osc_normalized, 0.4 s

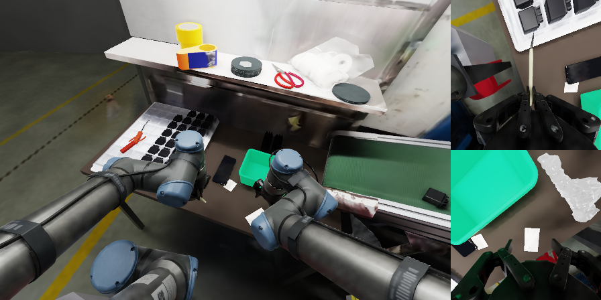R 361 -40 72, 4 2 -100, -61 -79 -4, 87. L 296 214 104, 0 0 -100, 95 -31 0, 7. Camera -6 20 778, 63 19 -75, 33 -94 3

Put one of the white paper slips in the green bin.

[-0.094, 0.053, -0.124, -0.029, 0.033, -0.054, -0.99, 0.000, 0.000, 0.000, 0.000, 0.000, 0.000, 1.00]
